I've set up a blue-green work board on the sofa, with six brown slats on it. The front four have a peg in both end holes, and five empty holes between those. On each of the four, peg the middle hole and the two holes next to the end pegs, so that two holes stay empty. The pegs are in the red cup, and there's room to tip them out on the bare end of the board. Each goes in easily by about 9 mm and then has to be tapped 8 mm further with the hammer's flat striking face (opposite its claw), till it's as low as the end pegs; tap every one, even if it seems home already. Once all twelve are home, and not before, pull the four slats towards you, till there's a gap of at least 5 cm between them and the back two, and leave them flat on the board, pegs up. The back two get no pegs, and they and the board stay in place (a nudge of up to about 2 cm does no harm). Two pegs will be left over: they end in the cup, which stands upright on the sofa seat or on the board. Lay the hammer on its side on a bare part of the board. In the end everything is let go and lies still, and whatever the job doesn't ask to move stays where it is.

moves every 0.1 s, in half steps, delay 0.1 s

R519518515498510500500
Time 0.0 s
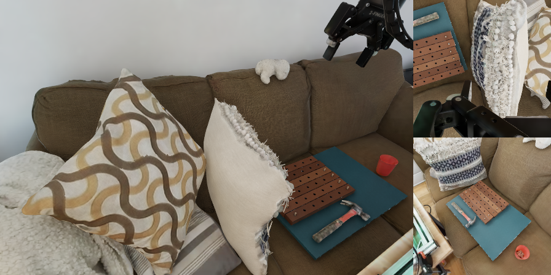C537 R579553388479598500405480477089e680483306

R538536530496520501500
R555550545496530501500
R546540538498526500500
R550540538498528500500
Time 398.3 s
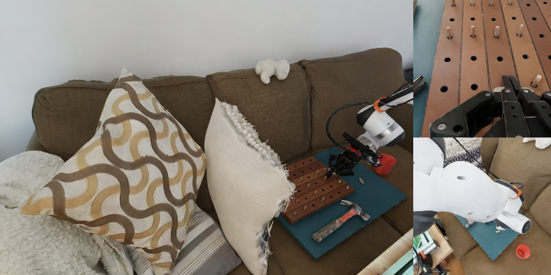C537 R645700453425557465457500590004e700563409

R498508500
R500508502
R500506502
hold
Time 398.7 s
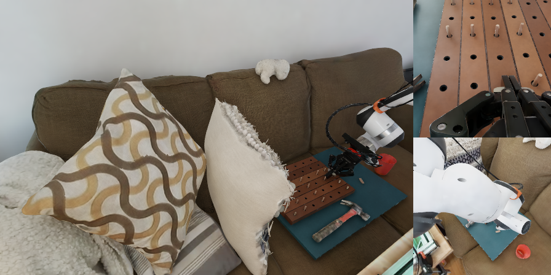C537 R645701453425556465457500590004e700564409

hold
hold
hold
R500500500500498498514
R500500500500498498509
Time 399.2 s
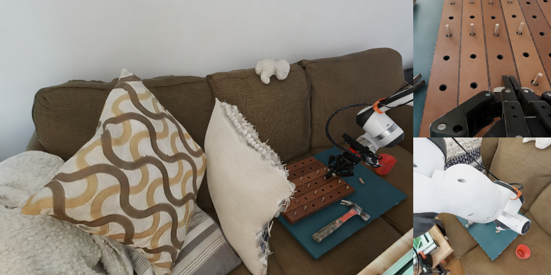C537 R645701453425556465457500590005e700564409

R500500500500498498508
hold
R510478498
R520456500
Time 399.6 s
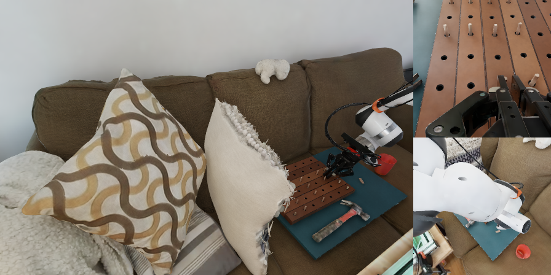C537 R644701454426557465457499590013e700563409

R531448502494512491500
R540442499489522486500
R545446490484534479500
R546454483481542473500
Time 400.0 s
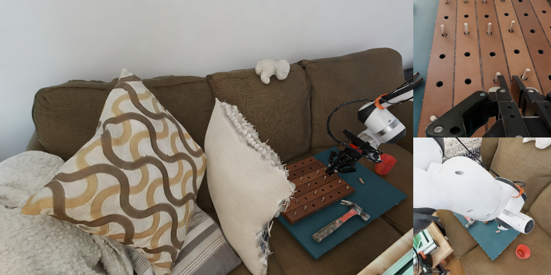C537 R648697457427560469463503593013e701559409

R545458477478546471500
R542460474478548470500
R542460472478548470500
R542460472478548468500
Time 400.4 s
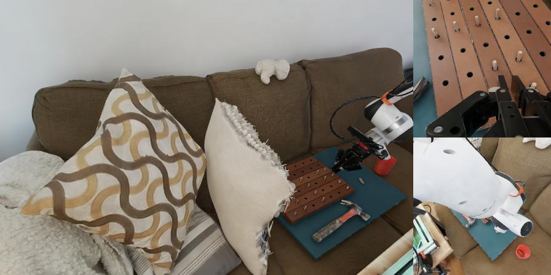C537 R655695458430569481489516598013e701549407

R544460472476550468500
R544460472476550468500
R544462472478548468500
R544462472478548468500
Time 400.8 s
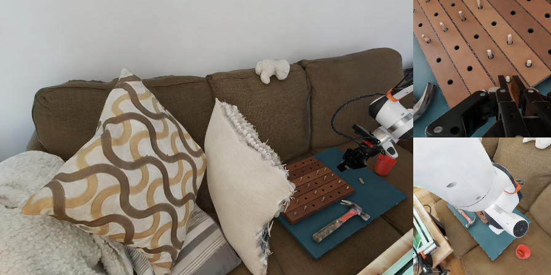C537 R661693458436576489512524596013e700541407

R544464472478548468500
R544466472477548466500
R544470472477550466500
R542474472478550468500
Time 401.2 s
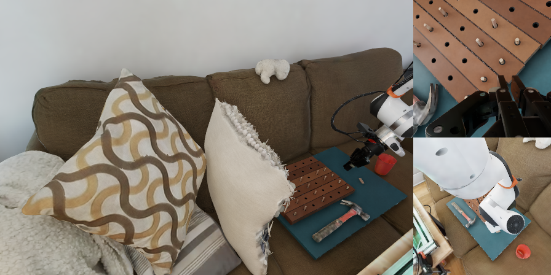C537 R667691458447585495537529588013e695534406

R541476470478550468500
R544480472478550468500
R544482472478550468500
R544482474480550469500
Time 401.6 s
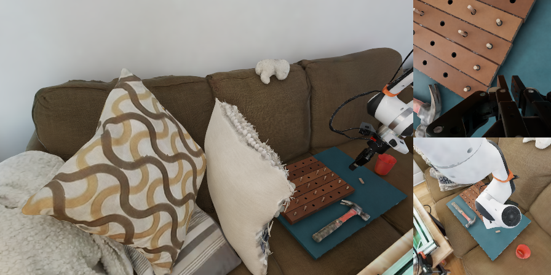C537 R673691458462592496563529572013e686530407

R544482474480550469500
R544484474480550469500
R544484474480552469500
R544484475482552469500
